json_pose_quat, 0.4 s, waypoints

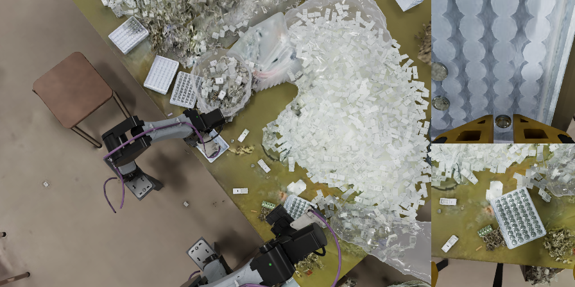R 276 -272 321, 51 1 -86, 1 -100 -1, 93. L 281 154 17, 4 3 -100, -100 0 -4, 9. Camera 136 -95 1357, 13 14 -98, 73 -69 0
{"right": {"position": [0.276, -0.272, 0.321], "rotation": [0.005, -0.964, -0.002, -0.265], "gripper": 0.093}, "left": {"position": [0.281, 0.154, 0.017], "rotation": [0.024, -0.707, 0.707, -0.004], "gripper": 0.009}}

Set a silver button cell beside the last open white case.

{"left": {"position": [0.286, 0.151, 0.046], "rotation": [0.046, -0.703, 0.708, -0.044], "gripper": 0.005}}
